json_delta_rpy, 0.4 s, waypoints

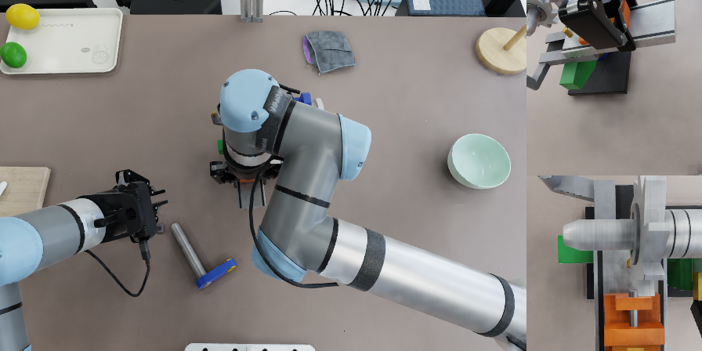R 440 2 112, 1 0 -100, 10 -99 0, 57. L 400 181 125, 45 -36 -82, -89 -20 -40, 18. Camera 211 -16 774, 34 -2 -94, 0 -100 1

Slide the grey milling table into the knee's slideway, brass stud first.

{"right": {"position": {"x": 7.4, "y": 0.9, "z": 0.0}, "grip": 0.19}, "left": {"position": {"x": 0.0, "y": -0.2, "z": 0.1}}}
